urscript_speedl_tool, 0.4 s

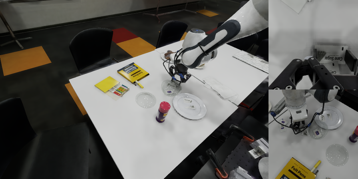R 325 604 674, 0 100 0, 74 0 -68, 55. Camera 618, 5 72 69, 100 -7 0

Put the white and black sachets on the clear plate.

speedl(in_tool([0.011, 0.000, -0.011, 0.00, 0.00, 0.00]), a=5)
rq_move(213)
